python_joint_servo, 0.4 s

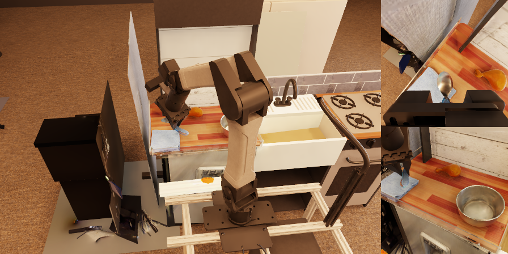R joints 25 95 64 -30 -2 -12, 329 149 61, 42 22 -88, 58 -81 7, 15. Camera -415 188 711, 75 -9 -66, -12 -99 0
arm.servo_j([0.436, 1.658, 1.111, -0.529, -0.027, -0.201])
arm.gripper.move(0.015)

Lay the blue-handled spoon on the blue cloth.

arm.servo_j([0.501, 1.677, 1.080, -0.465, -0.092, -0.305])
arm.gripper.move(0.000)
